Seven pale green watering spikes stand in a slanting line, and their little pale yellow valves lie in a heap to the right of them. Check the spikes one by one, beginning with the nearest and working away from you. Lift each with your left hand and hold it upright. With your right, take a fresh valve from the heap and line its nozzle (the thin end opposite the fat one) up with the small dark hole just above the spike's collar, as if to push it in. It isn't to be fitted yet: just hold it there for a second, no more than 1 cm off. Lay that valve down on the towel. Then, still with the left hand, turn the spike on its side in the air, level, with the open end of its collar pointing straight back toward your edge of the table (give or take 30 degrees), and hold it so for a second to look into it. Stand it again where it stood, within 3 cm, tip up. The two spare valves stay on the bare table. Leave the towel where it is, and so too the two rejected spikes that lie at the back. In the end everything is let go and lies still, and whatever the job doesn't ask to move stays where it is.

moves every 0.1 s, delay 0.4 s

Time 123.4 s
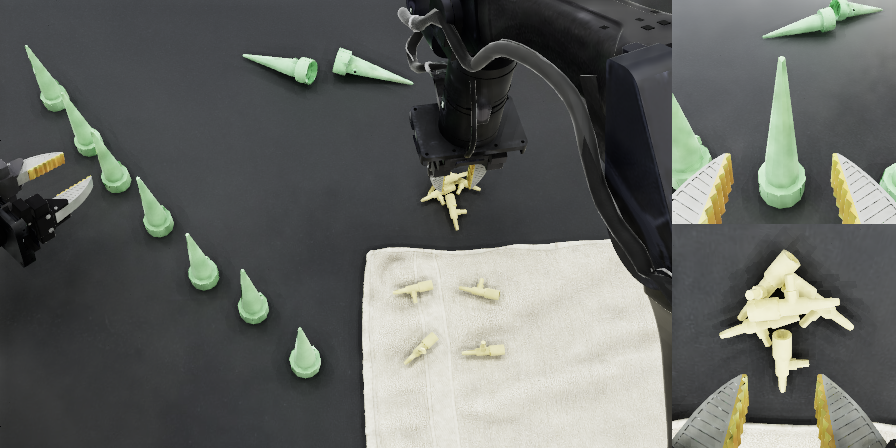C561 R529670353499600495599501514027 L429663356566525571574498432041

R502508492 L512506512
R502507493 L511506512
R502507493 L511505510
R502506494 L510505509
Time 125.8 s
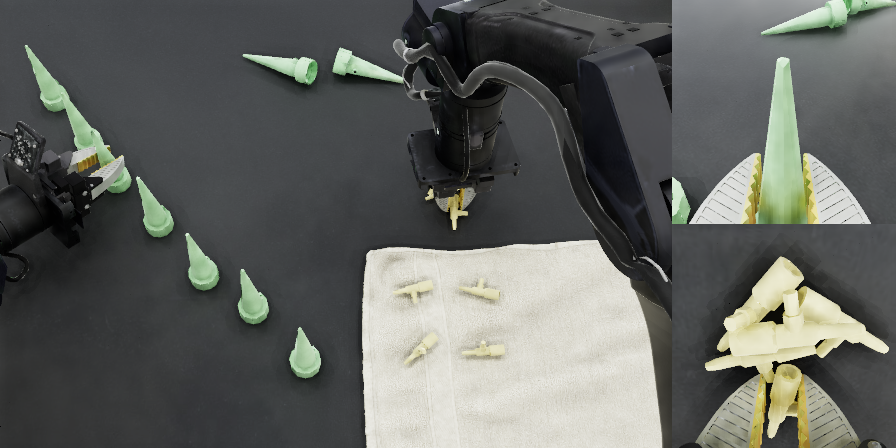C561 R530679351502600493599499515012 L437669365565525572574499433017

L500483499
R499497500500501501491 L501468499
R499494501500501501491 L500454500
R498491502500501501492 L500444501504500501490
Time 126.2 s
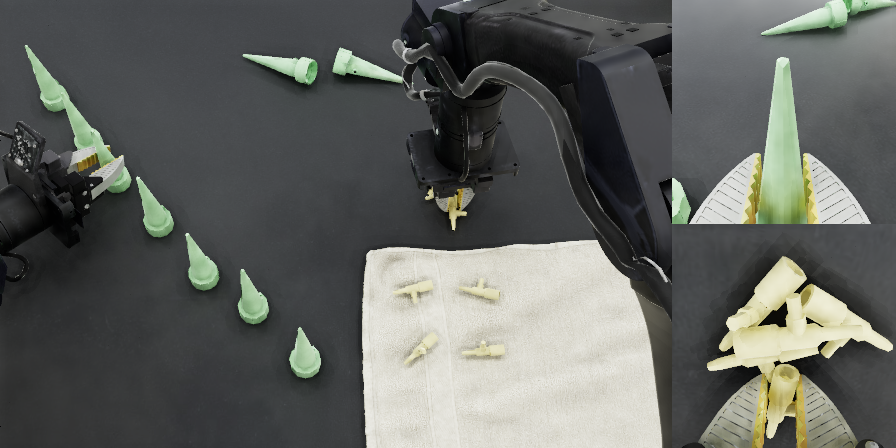C561 R530678351502600493599499515010 L437669365565525572574499433017

R497477503501503502492 L506438497504501501490
R497464504501505502492 L513435493503502501490
R491458509505511504492 L524444487503503501490
R484454516510518506492 L530456483504503501490
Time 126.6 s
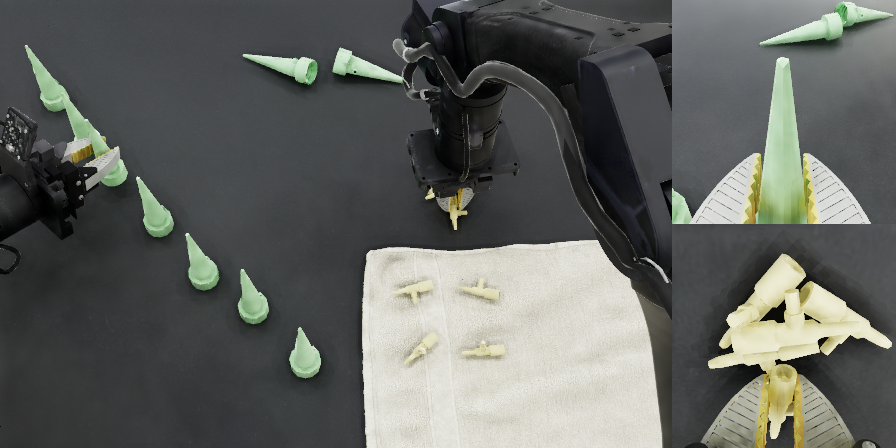C561 R530678351502600493599499515009 L437662365565527571574496433017

R484458514510517506492 L523477485
R480456513510520507492 L524489483499502499490
R477456512509524508492 L527493481
R475453511509528509492 L535492478500502500490
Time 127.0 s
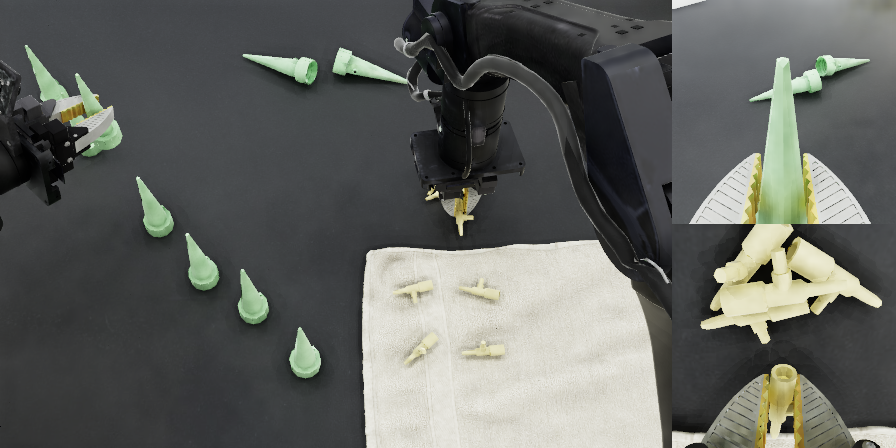C561 R531676348504599487599498513009 L440646363567526570573498431017

R473451511509530510492 L536489479501502500490
R473450511509531511492 L534490480501501500490
R473451510508531512492 L533492480501501500490
R473452509507531512492 L533492479501501500490
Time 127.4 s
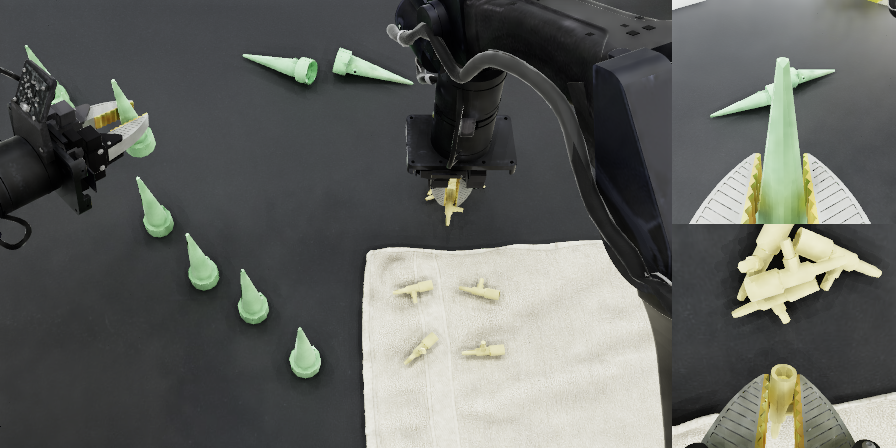C561 R527670348500600491600499493009 L452642357570526566569498428017

R473452509506531512492 L532492480
R472451509506532513492 L532492480501500500490
R473451508505532513492 L532492481501500500490
R473450508504531513492 L532493482501500500490
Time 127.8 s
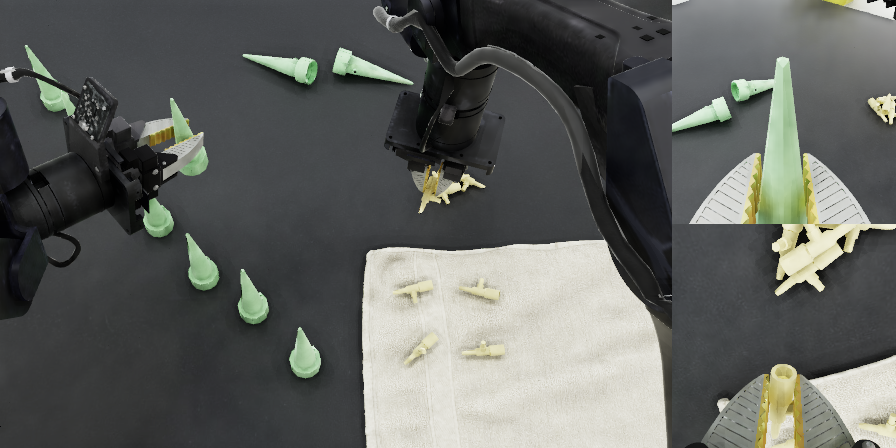C561 R521663348493600495594505467009 L466641351574526563565498424017

R473450509504531514492 L532492482501500500490
R474451507503530514492 L529493483
R476452506502529514492 L524492485501498499490
R479455507503523512492 L514493491501497499490
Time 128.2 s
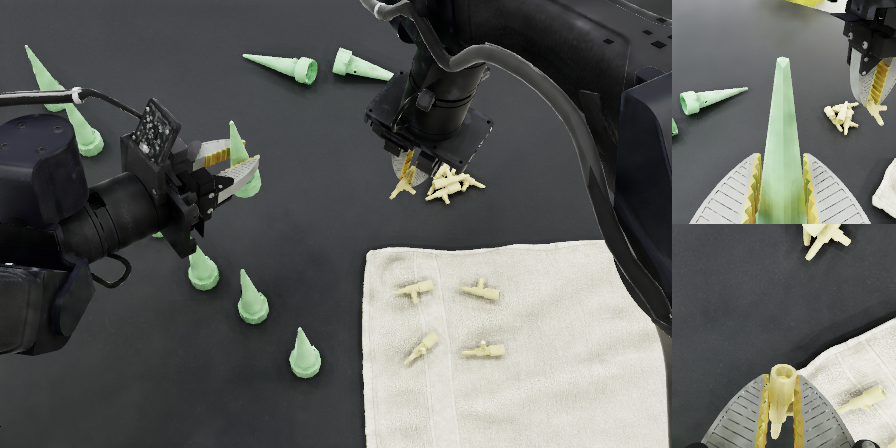C561 R515657348486599498581511442009 L480640344577526559561499421017

R480456506503522512492 L504493497501497499490
R480456505502521512492 L498493500502497499490
R481456505502519512492 L497492500502498499490
R482456506503517512492 L498493499
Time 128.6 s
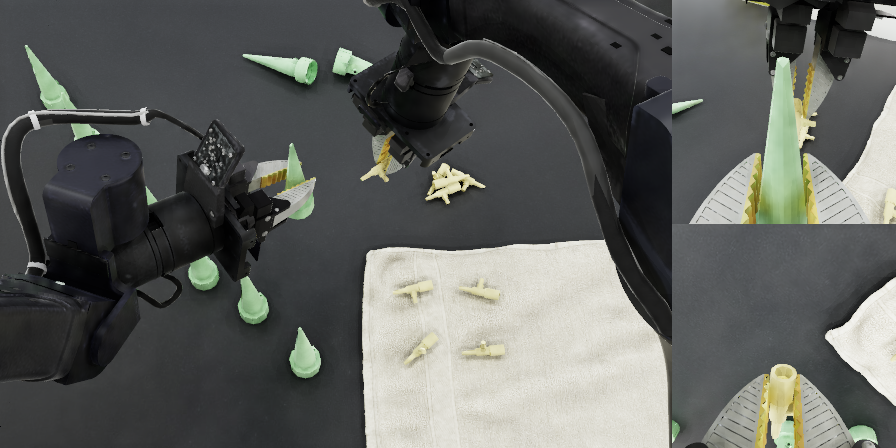C561 R509652348479598501562514423009 L492640338579527555558498418017

R485459505503515511492 L498494498
R486460504503514510492 L498494498
R486460504503513510492 L499494498
R485459505504512510492 L499496499
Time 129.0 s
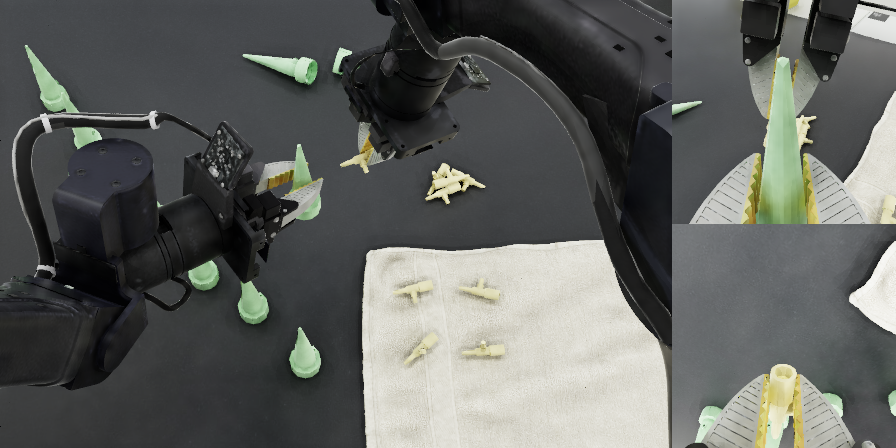C561 R505648348474596503546515413009 L493640338578526557559498419017

R487461505504510509492
R489462504504508508492
R490463504505506508492
R491465504505505507492
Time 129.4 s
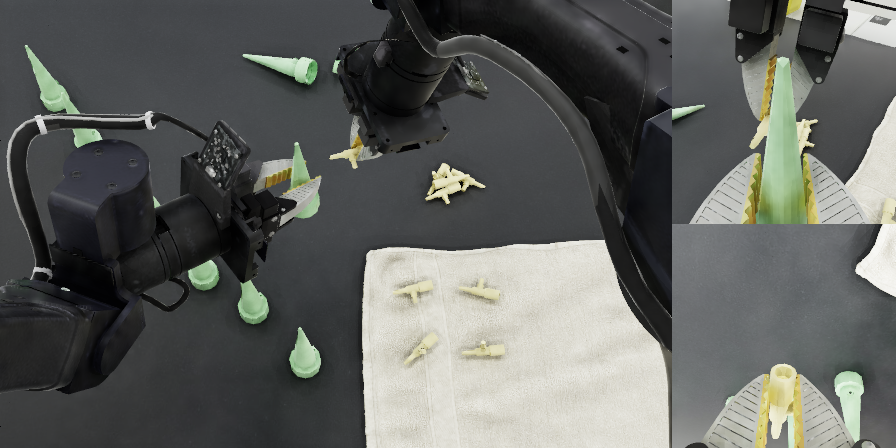C561 R503646348471596503535514407009 L492638338578525558560499420017

R492466504505503507492
R493466504506502507492
R493467504506502506492
R494468504506502506492
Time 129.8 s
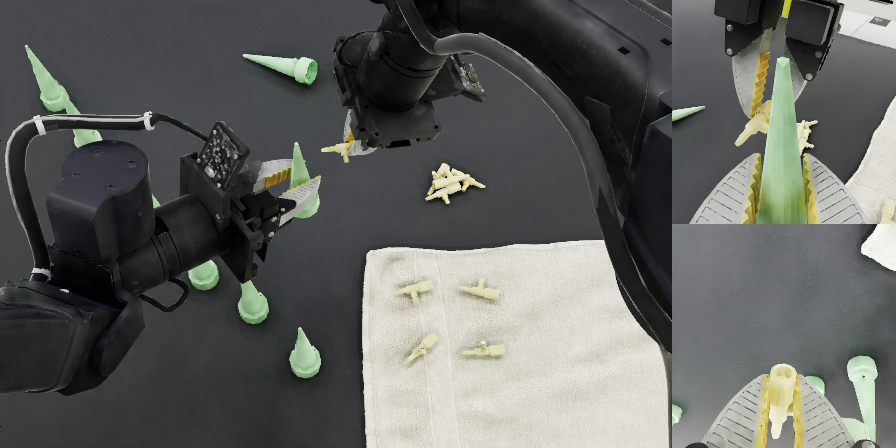C561 R502644348469595504528513405009 L492638337578525558560499420017

R495472503505502505492
R497483501503501503492
R498495500
hold
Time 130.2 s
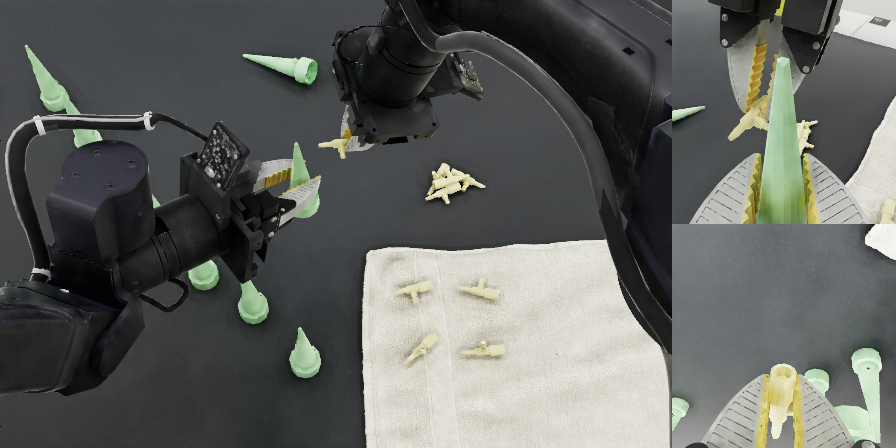C561 R501641348467594506526515405009 L492638337578525558560499420017

R500503500
R500503500
R500503500
R500502500
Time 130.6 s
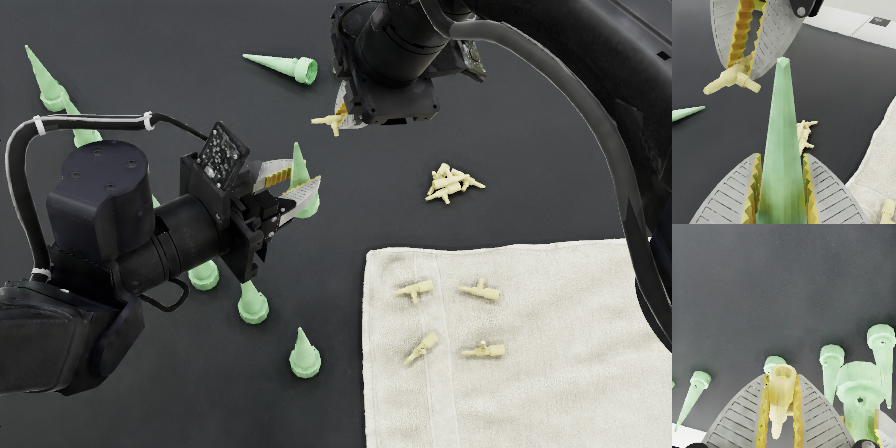C561 R500635349463592510524520405009 L492638337578525558560499420017

R500502500
R500502501
R501502501
R500502501
R501503500
R501503500
R501503500
R501503500
R501503500
R501503500
R501503500
R501503500
R502505499500497499492
R502506497500495497492
R505510493502488494492
R507514491504483491492
R508518488505479489492
R509519486504479488492
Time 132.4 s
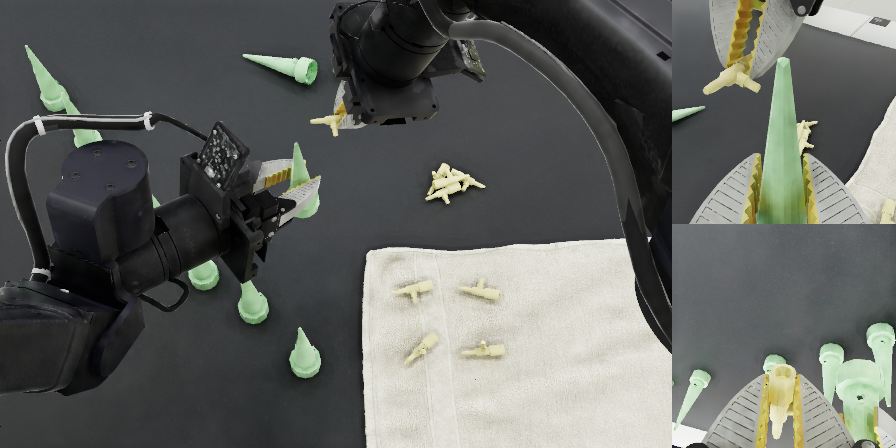C561 R499635349463593510525520405009 L492638337578525558560499420017

R509514488504483490492
R505510491504488493492
R503507491503492495492
R500503491503495496492
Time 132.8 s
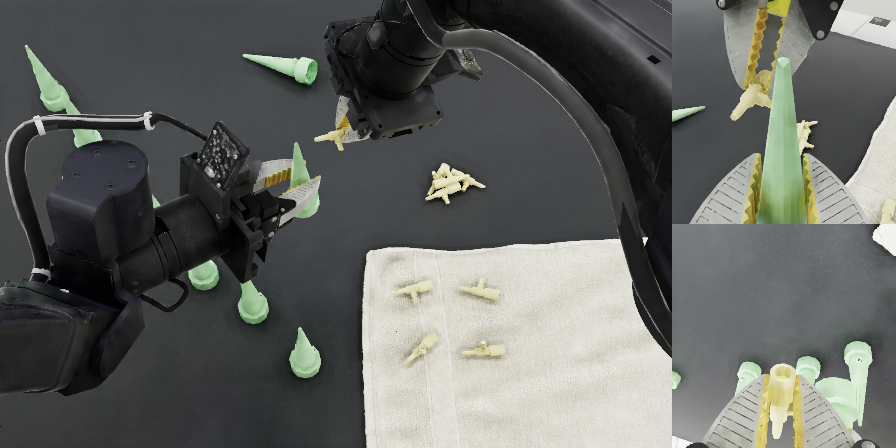C561 R500638346467594507540521411009 L492638337578525558560499420017

R498500493504496497492
R498499494504496498492
R499498494504497498492
R501496496504498499492
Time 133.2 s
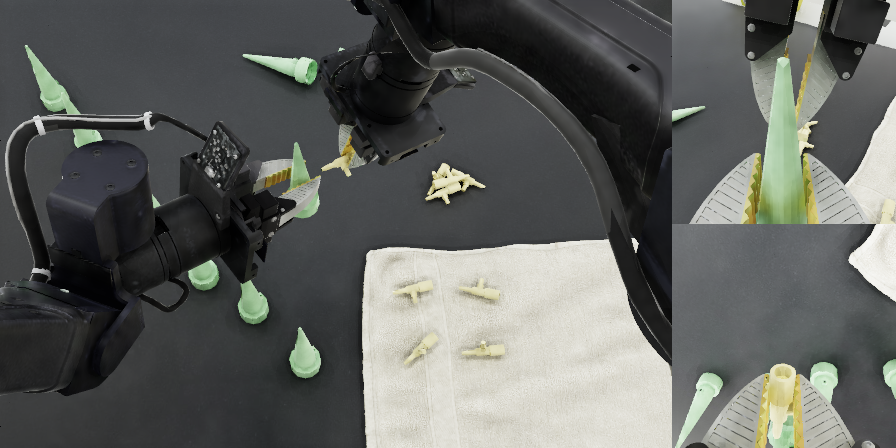C561 R501643343473596504551518416009 L492638337578525558560499420017

R502493498504498499492
R503492499504499500492
R503491499504499500492
R503491499504499500492
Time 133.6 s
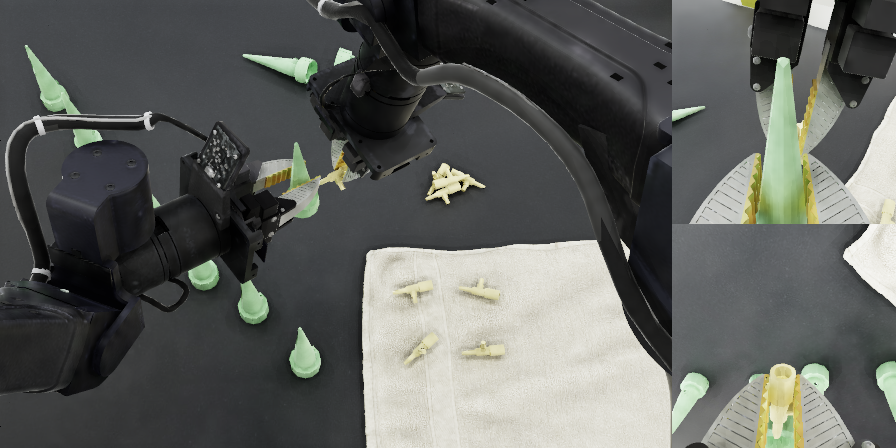C561 R499645341475597504554517418009 L492638337578525558560499420017

R502491499504499500492
R502492500504499500492
R501496500
hold
hold
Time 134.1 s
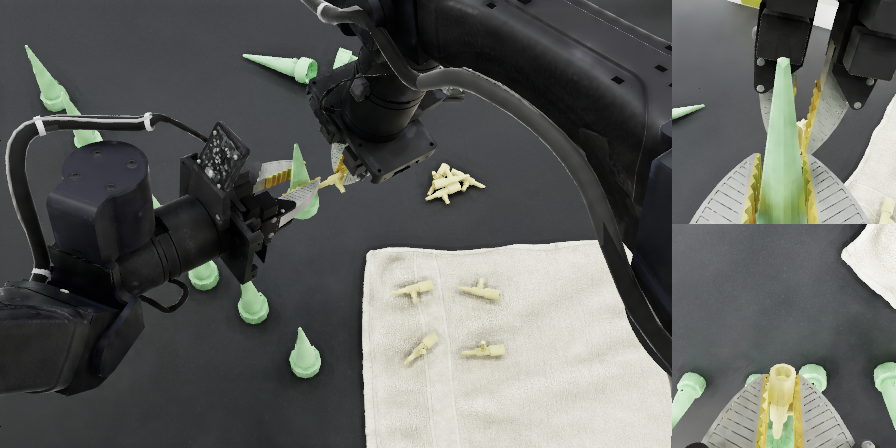C561 R500644341475597504555518418009 L492638337578525558560499420017

hold
hold
hold
hold
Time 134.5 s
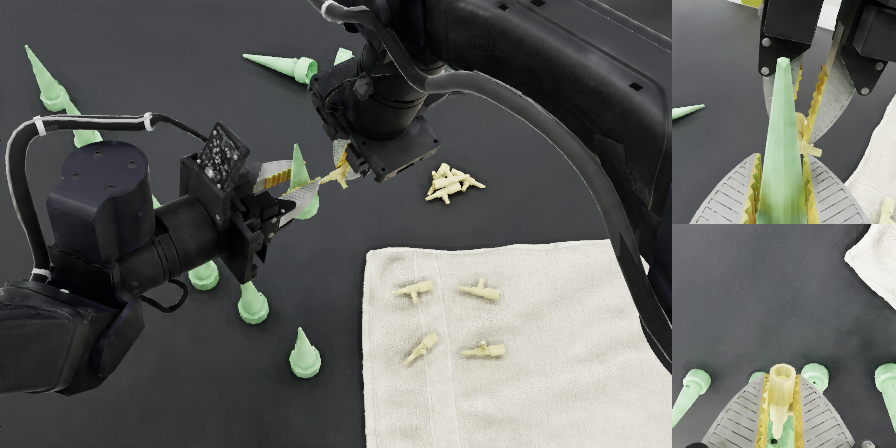C561 R500643341475596507555520419009 L492638337578525558560499420017

hold
hold
hold
hold
hold
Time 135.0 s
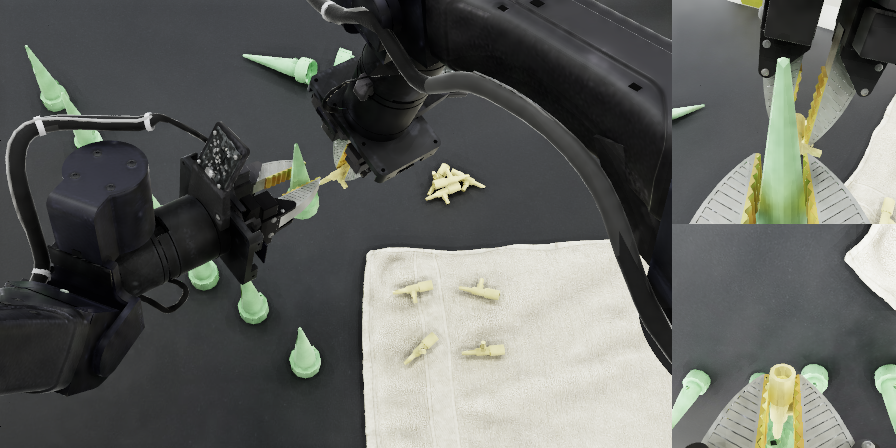C561 R500643341475596507555520419009 L492638337578525558560499420017

hold
hold
hold
R505500502
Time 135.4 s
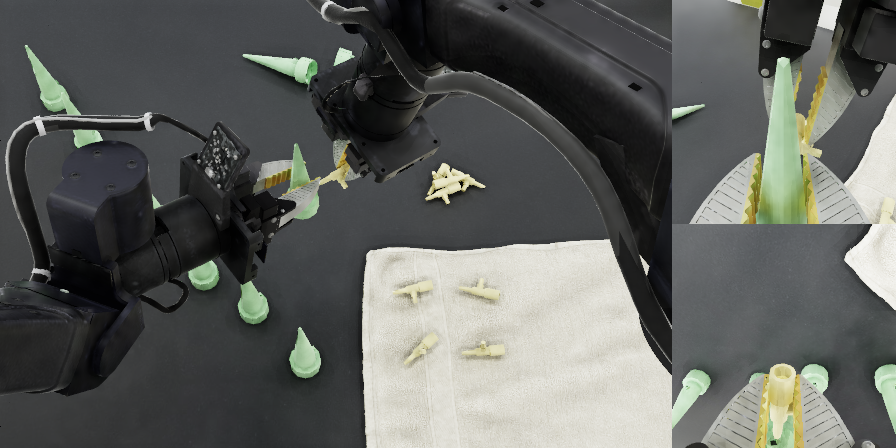C561 R500643341475596507555520419009 L492638337578525558560499420017

R509500504
R522503504499500499492
R533506503499501498492
R542509499499501497492
R543511494499501497492
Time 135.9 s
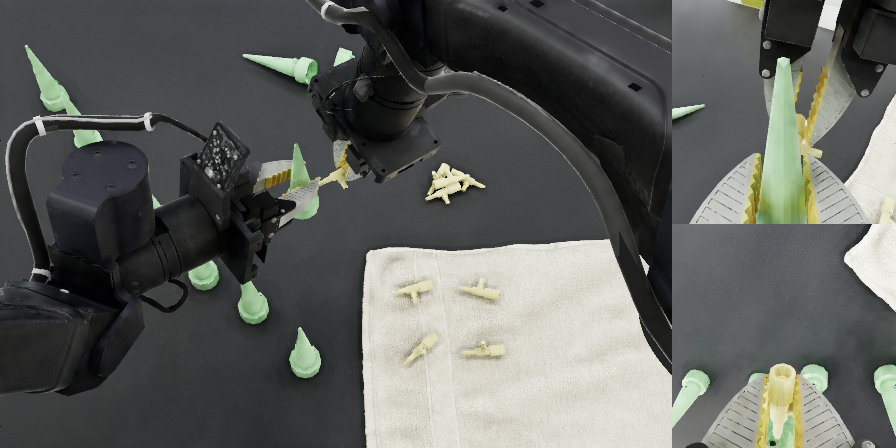C561 R500643341475597507556520420009 L492638337578525558560499420017

R542512490499500497492
R543513489499500496492
R544513489499500496492
R543514490499500496492
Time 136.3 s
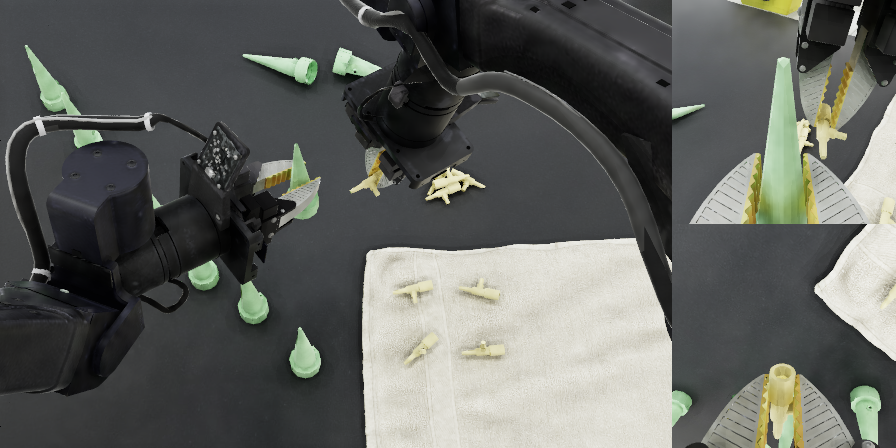C561 R509646340477597505556517419009 L492638337578525558560499420017

R543514490498500496492
R543515489498500496492
R543515488498500496492 L501500500500502500490
R543514488497499496492 L501500500500505500490
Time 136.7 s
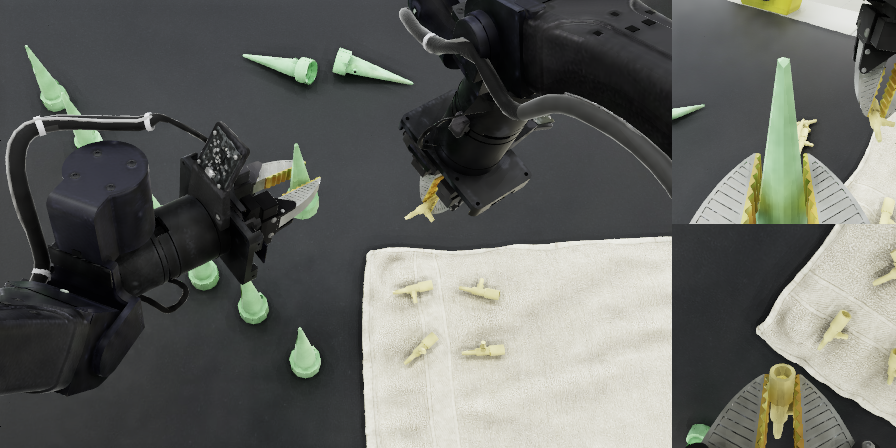C561 R520650336480598503556514419009 L492638337578525558560499420017

R543514488497499497492 L502499499500512500490
R543515488497499497492 L502500499500519500490
R541518488497499497492 L504501498501525500490
R538521489497499498492 L506504493500529500490
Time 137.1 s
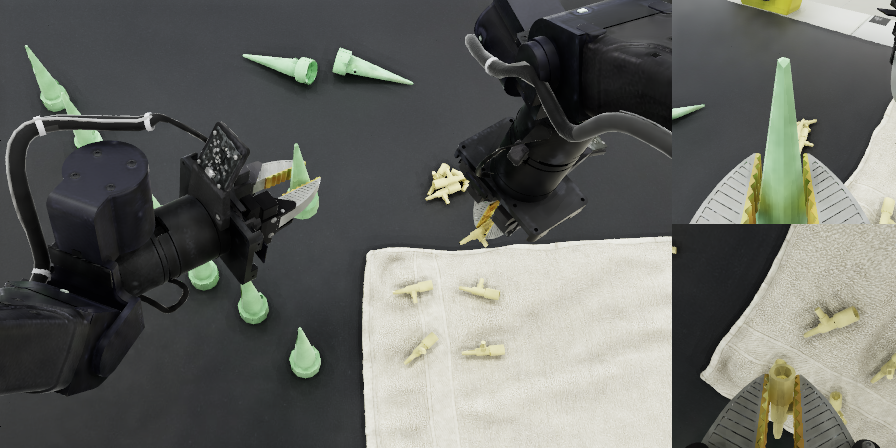C561 R535656331485599500556509418009 L492638337578525557560499420017

R526528493498499498492 L507503490501531500490
R516534496 L506500489503532499490
R508532496497499499492 L505498490505531497490
R508530493494500499492 L504497491506529496490
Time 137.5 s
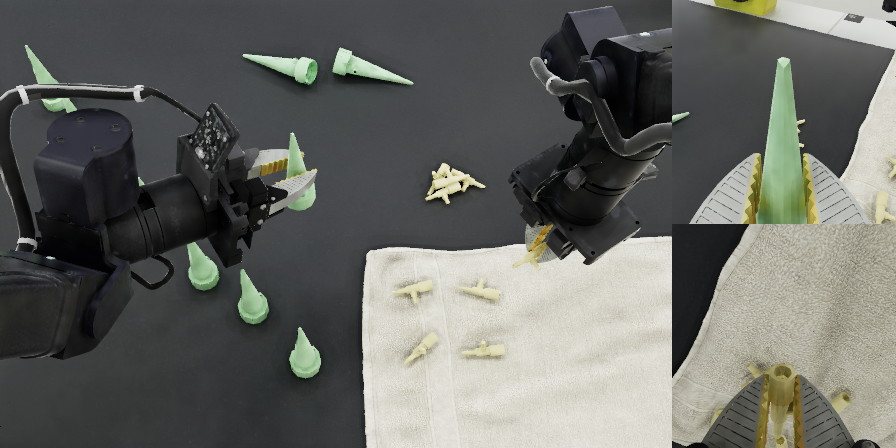C561 R546661327487599497556505417009 L492637339583526549551498414017

R507521494495501499492 L503497492506526496490
R507514495496502500492 L502496494508523495490
R507510496496502500492 L501495497510519494490
R507509496496502500492 L501496498510515493490
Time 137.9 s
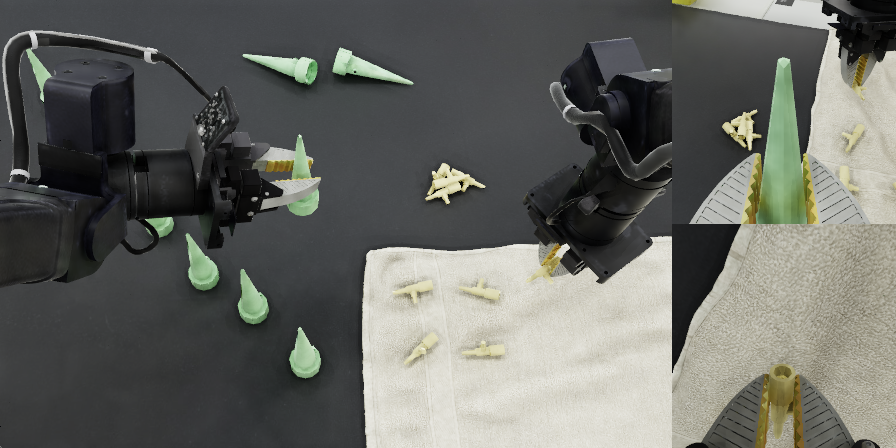C561 R551669327488599499558506419009 L493639338593530520523493403017

R506509497496502500492 L500497499509511494490
R506509497496502500492 L500499500506507495490
R504507497497501500519 L499500501493502496490
R502503499498501500519 L499501501480497498490
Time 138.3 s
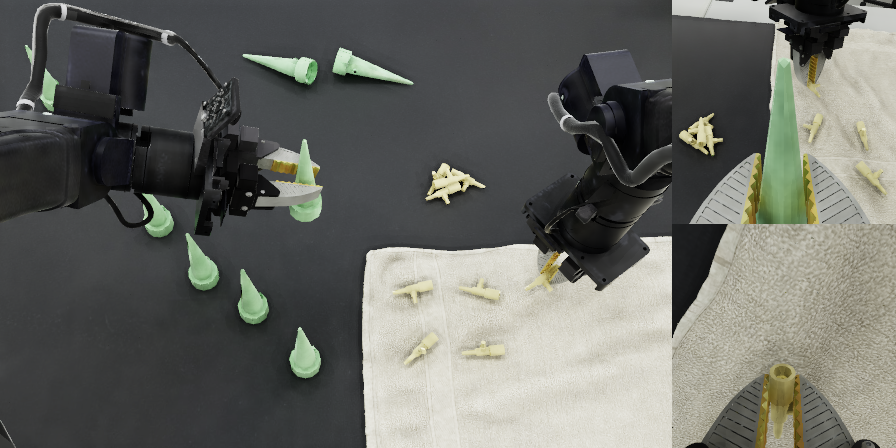C561 R551672326488599498559506419009 L494639336596530500502492400017

R501496500499500500514 L499502501466493500490
R501492500 L498503500455490501490
R500483502 L498502500455490501490
R500477505 L498503499459491501490
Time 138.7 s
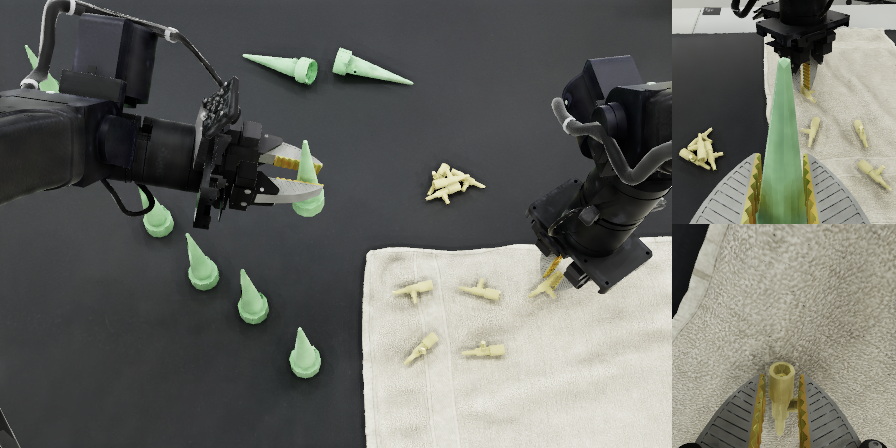C561 R553674326488599496558503418012 L494638335596528496496499400017

R499472510504500500500 L498503499466493500490
R499471513506500500500 L498503499471495500490
R499473513507500500500 L498503499476496499490
R499476512507500500500 L499502500477496499490
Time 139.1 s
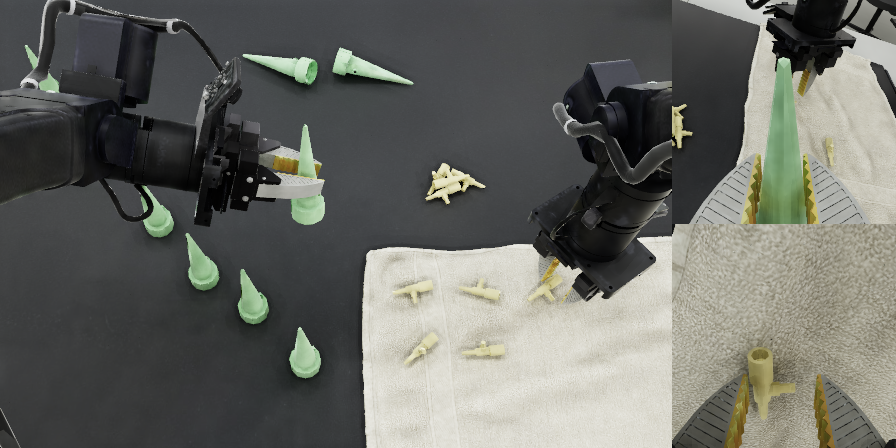C561 R553673323489599491558499418026 L494638336596528496506464407017

R499477511506500500500 L499502500476495499490
R499476511505500500500 L499502500475495499490
R499476511506500500500 L498503499474495500490
R499477511506500500500 L498503498476496500490
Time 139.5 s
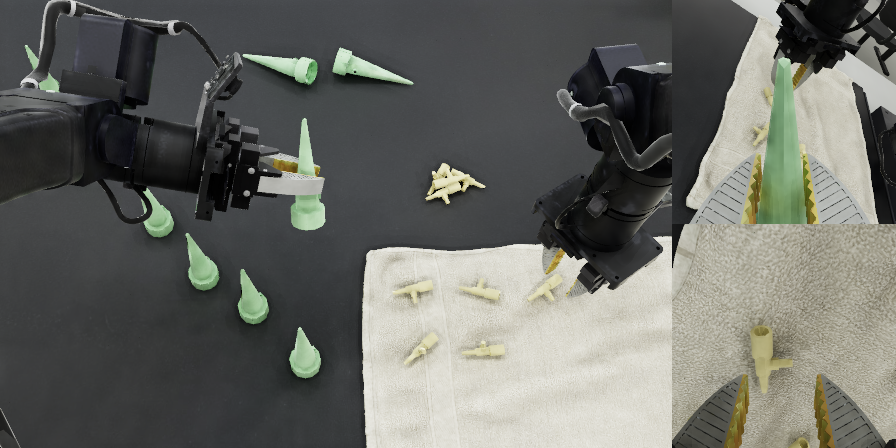C561 R553669323489599490558499418026 L494638336596528495513443419017

R499480510506500500500 L498503498468494500490
R499483511506500500500 L499502500460491501490
R500485510506500500500 L499502500452489502490
R499485510506500500500 L499502499448488502490
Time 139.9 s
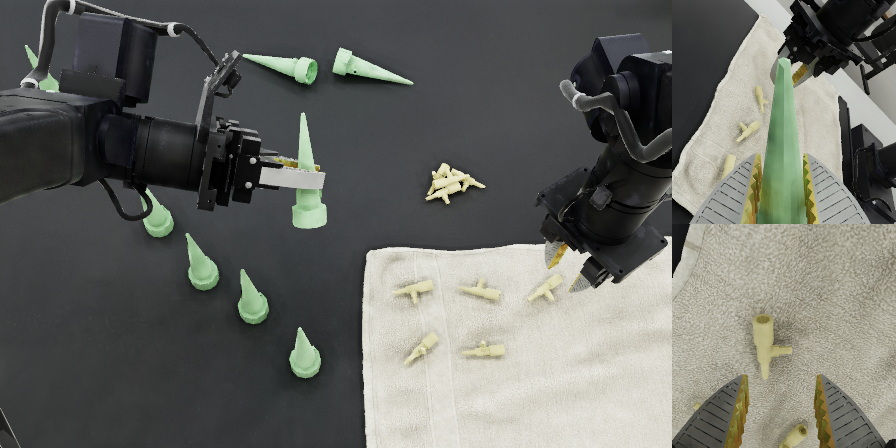C561 R553666323489599490558498418026 L494638336596528496517429432017

R499485510505500500500 L499502499450489502490
R499485510505500500500 L499502499453489502490
R500488508505500500500 L499502499467493500490
R500493504 L499501499478496499490
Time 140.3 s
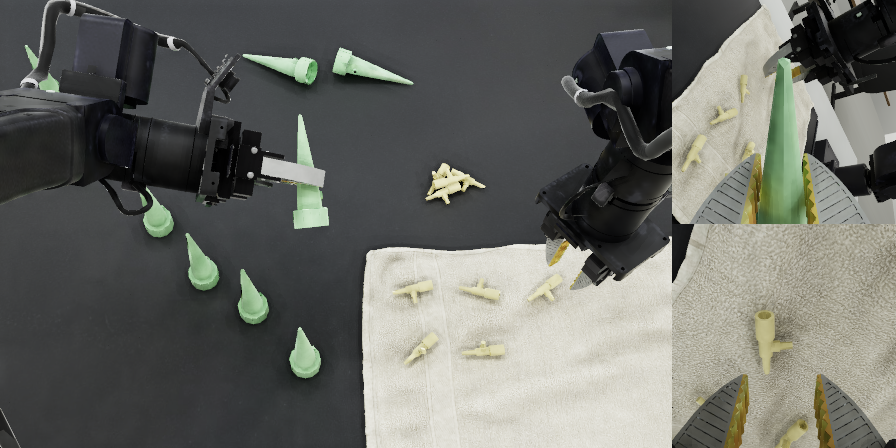C561 R553665324489599491558499418026 L494638336596528495524411462017

R500497501 L499501498487499498490
L499502498492500498490
L499501499494500498490
L499502499495500498490
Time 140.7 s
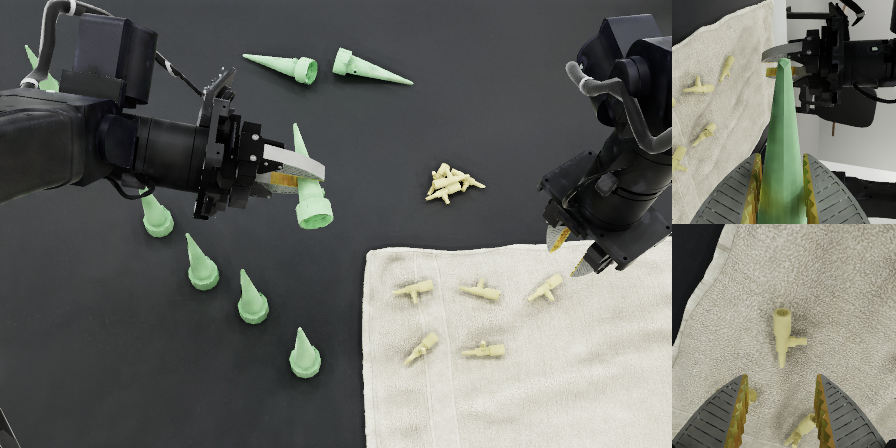C561 R553662326488599495558503418026 L494638336596528495528404500017

L499502499496500498490
L499503499497500499490
L499503499
L499503499
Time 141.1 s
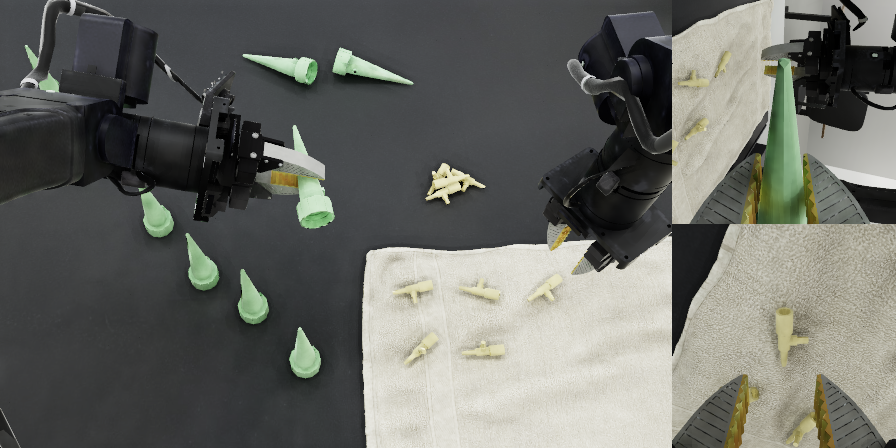C561 R553661326488599496558503418026 L494638336596527495527404505017

L499503500
L499502499
L500502499
hold
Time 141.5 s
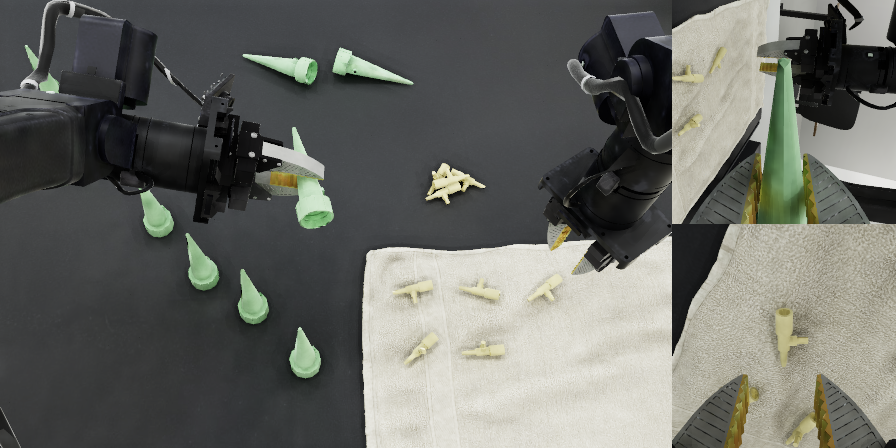C561 R553661326489599496558503418026 L494638336597525494526404508017

hold
L496500502503500501490
L491500504506499502490
L482498511514498504490
L475494517521497506490
L470491523528497509490
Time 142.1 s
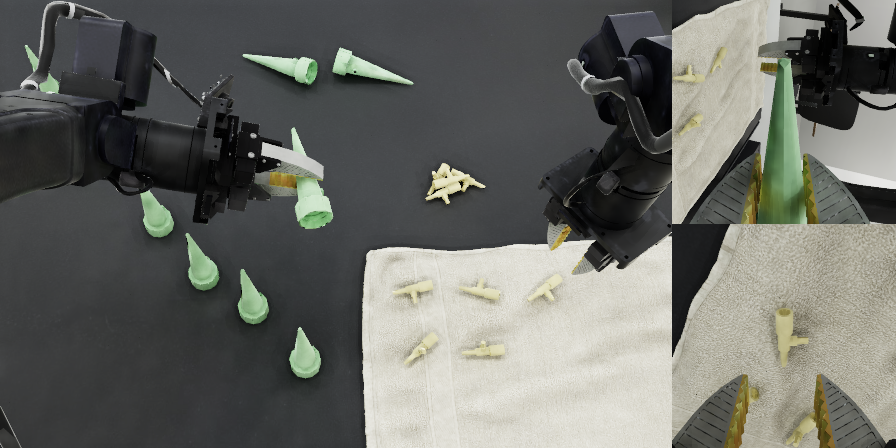C561 R553661326489599496558503418026 L494638336597525494526404508017

L468487527534497510490
L467484527537497511490
L466482526537497511490
L466481525536497512490
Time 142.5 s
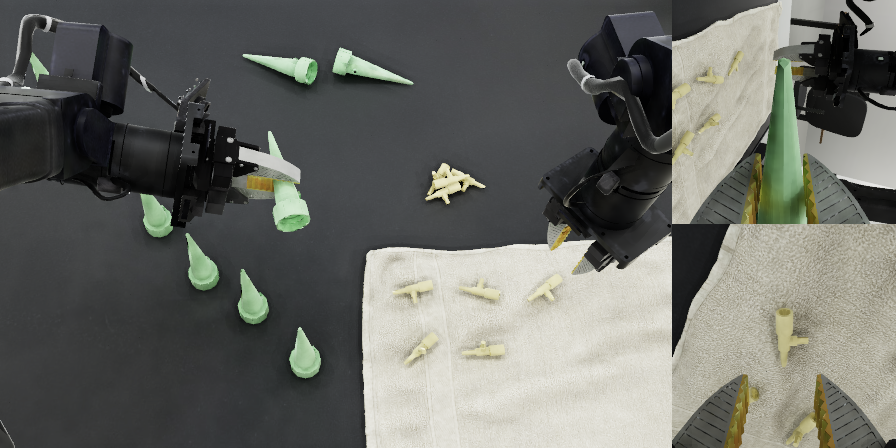C561 R553661326489599496558503418026 L487640337596529498529405506017

L466483525534497512490
R499500501500498500500 L465484525533497513490
R499500502500496500500 L465484525533497513490
R497501504501490499500 L465484525534497514490
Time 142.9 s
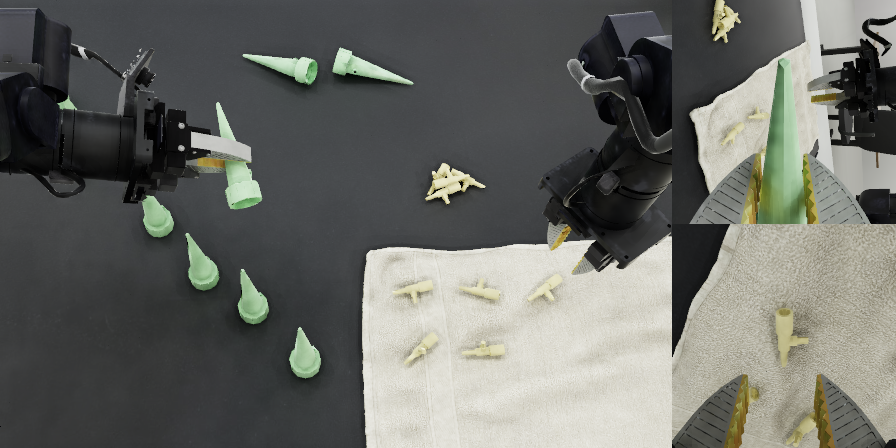C561 R553661326489599496558503418026 L477640343593536510537408486017

R495503506501484499500 L465484524534497514490
R493504507501477498500 L464486522532497513490
R491506508500473498500 L464490520530497513490
R491510506499471497500 L465494518529496513490
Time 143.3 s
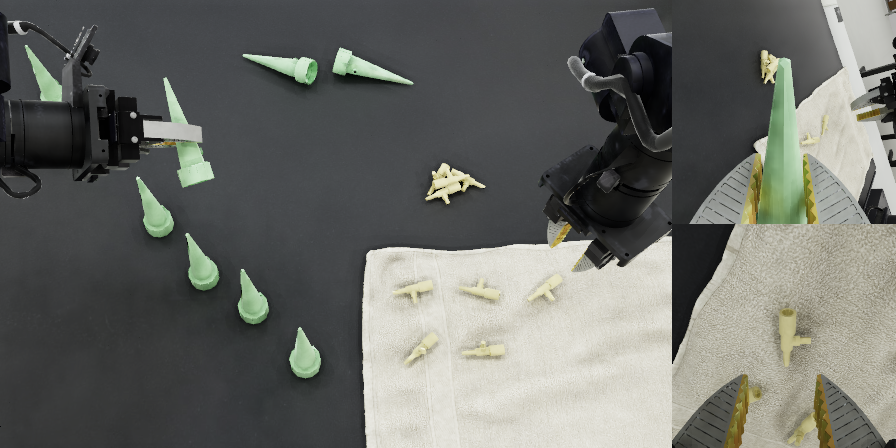C561 R553661327489599496559504419026 L464638350587541527549421463017

R491512506498471497500 L466495518528496513490
R491511506498470497500 L467501516526496513490
R491511507499470497500 L468505516526496513490
R492511506499470497500 L475517512523496512490
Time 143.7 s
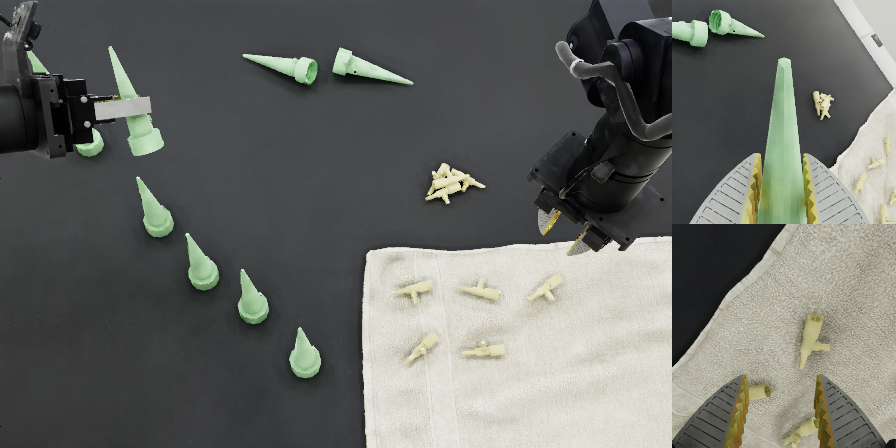C561 R551659330490600499573506432026 L452636357581540543559442444017

R492511506498470496500 L481528509520495511490
R491512507498469496500 L488536504516495509490
R491512507498469496500 L492537502514495508490
R491512506497469497500 L495538501510495507490
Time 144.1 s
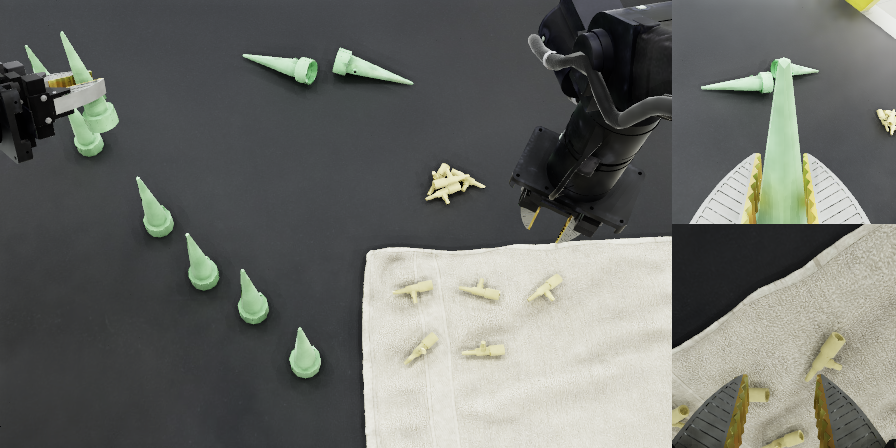C561 R548660333493600499589505455026 L441635363573534559568469433017

R492512507497470497500 L496540501507495505490
R491512507497470496500 L496544501503496504490
R491512506497469496500 L497546501500496502490
R491512506497469496500 L497544501499497502490
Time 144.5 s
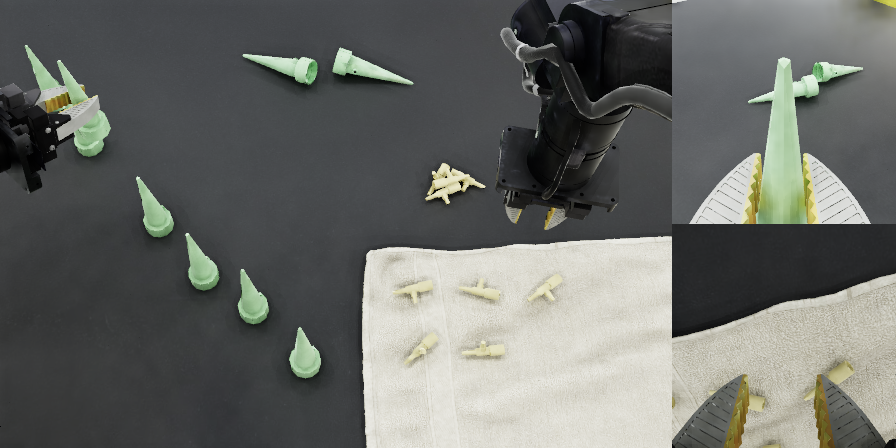C561 R545660337497600499598503483026 L437644365569525568572492431017

R492513506496469496500 L497540501498497502490
R492513506496469496500 L497530502499497502490
R491514506496469496500 L497520504500497502490
R491513506496470496500 L496511505501497502490
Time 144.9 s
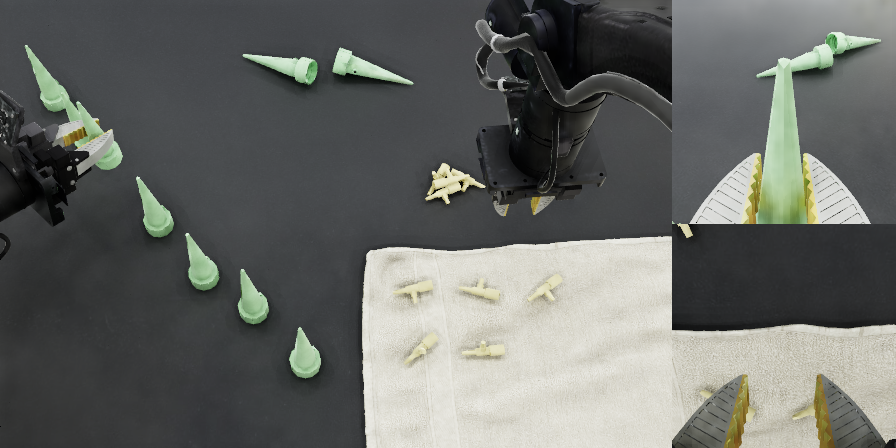C561 R543660340500600500600500507026 L437656364567523571573499431017

R491513506495470496500 L496505505501497502490
R491514506495470496500 L496501506501497502490
R491514506495469496500 L496500506501497502490
R491514505495469496500 L496500506501497502490
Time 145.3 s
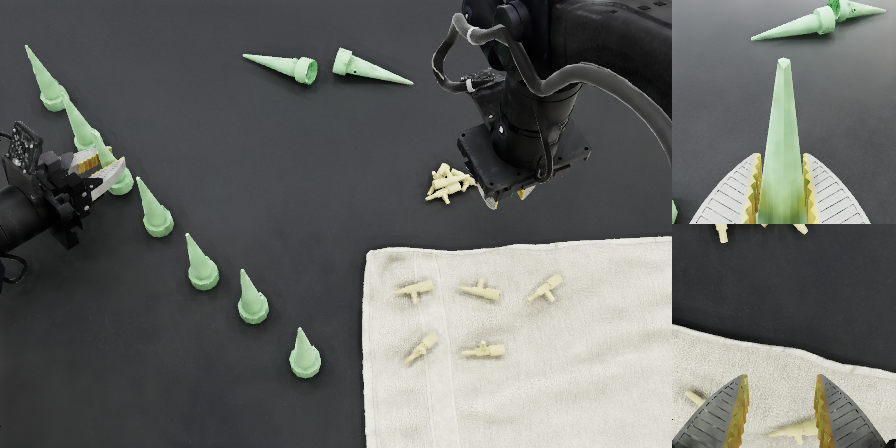C561 R540661343504600501592496539026 L438668363567525570573496432017

R491514506495469496500 L496500506501498502490
R491515506495469496500 L497500505501498502490
R491515505494469496500 L497499505
R490515505494469495500 L498499504501499502526
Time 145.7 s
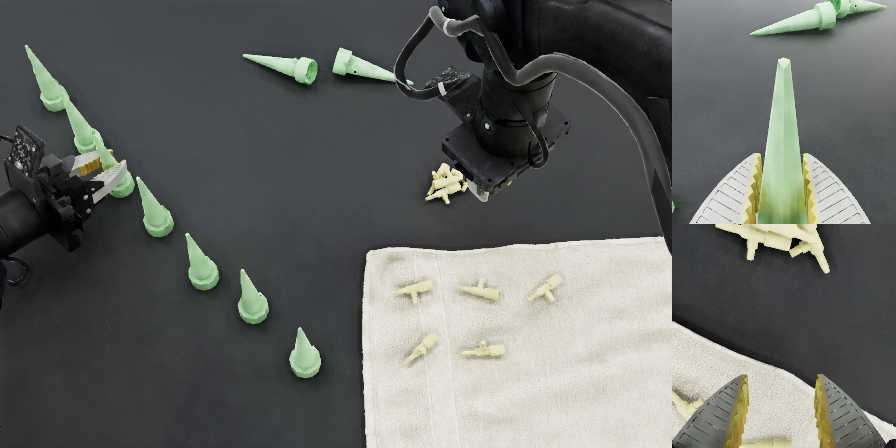C561 R537661347507600502578494563026 L437669363567525570573496432017

R490515506494469495500 L498499502501499501526
R490516506494470495500 L498499500501500501519
R491516505493470495500 L498498498
R491516505493470495500 L492495491
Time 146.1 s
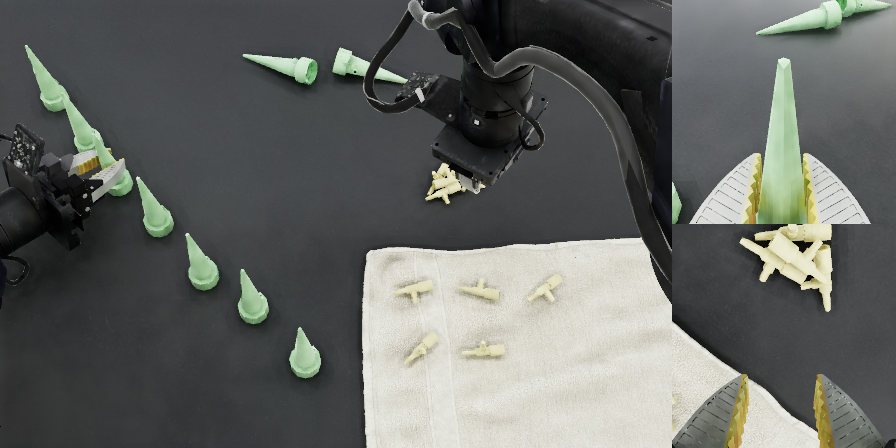C561 R534661350510599503556492582026 L437669364565525571574497433019

R491516505493469495500 L485491484
R491516505493469495500 L477485484
R491517505493470494500 L475477487503503499500
R493517502493478495500 L484475492506505500500
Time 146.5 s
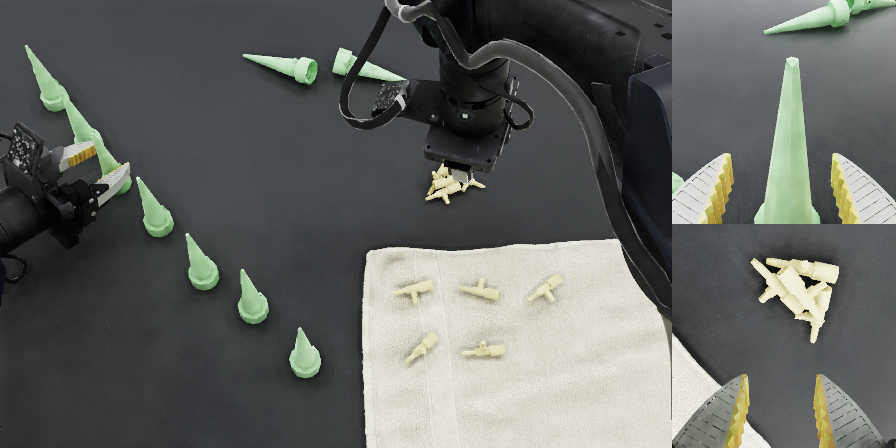C561 R532661353512599505534491594026 L436669364564526572575499434041

R494517500493481496500 L489476504507506500500
R495516500494483496500 L493478512507506501500
R495516500494484497500 L492479515507505501500
R495517499494485497500 L493483512505504500500
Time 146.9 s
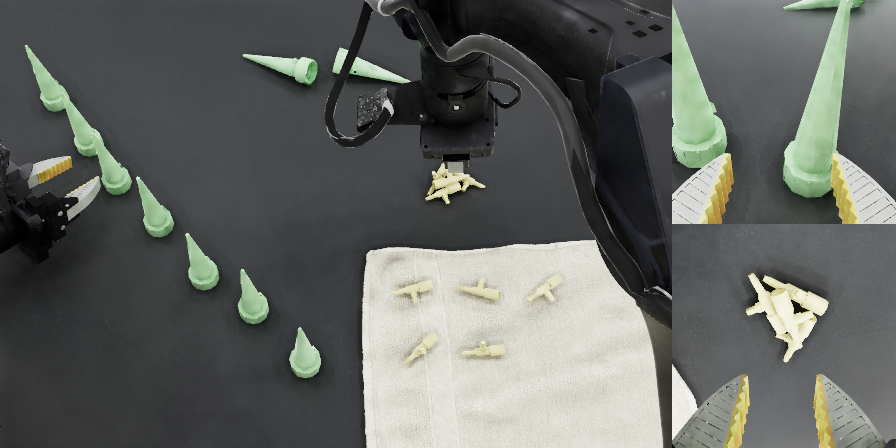C561 R528662356515599507504493600026 L427670360561529573578494437041

R496518497494488497500 L496487507504503499500
R496517497494490497500 L497490505503503499500
R496517497495491497500 L498493504502503498500
R496517497495492497500 L497494505501503498500
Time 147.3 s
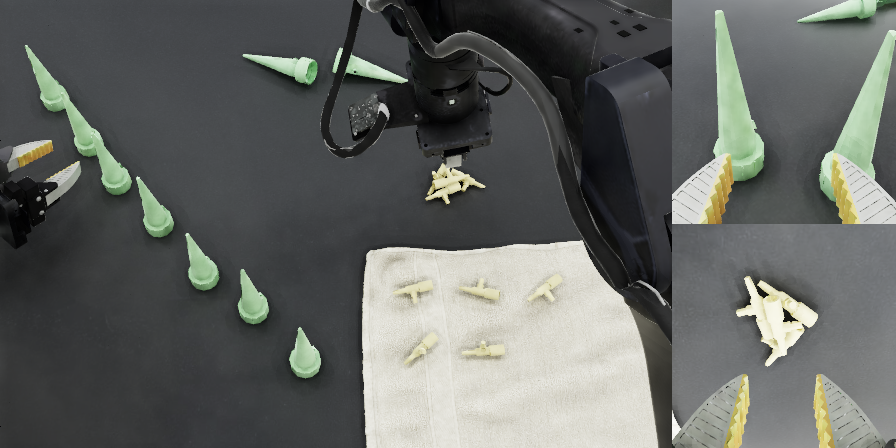C561 R527662358517598508490494599026 L423667363562528573576497436041

R496517497495492497500 L498497503500503498500
R496517497495492498500 L498498503500503498500
R497518497495493498500 L499497502501503498500
R497517496495495498500 L500497500501503498500
